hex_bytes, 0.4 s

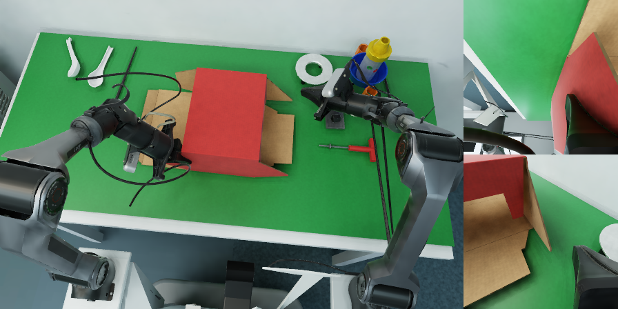R 209 811 514, -77 40 50, 54 -1 84, 0. L -109 786 305, 59 80 -8, 12 1 99, 3. Camera 861, 0 93 38, 100 0 0

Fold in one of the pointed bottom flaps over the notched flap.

7FF80B8128067F87FBFFF800800800800800800FFF
